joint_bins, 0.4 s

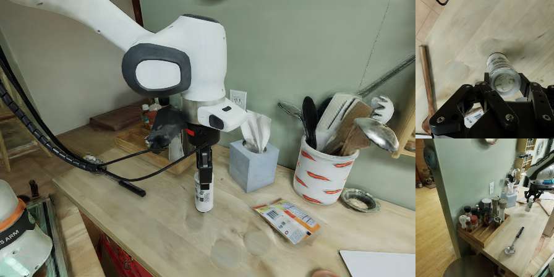R joints -15 -5 -17 -136 1 132 3, 415 -247 141, -1 2 -100, 59 81 1, 50. Camera 178 -556 478, 55 67 -50, 77 -64 -2

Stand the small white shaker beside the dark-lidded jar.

132 106 140 117 128 120 144 30
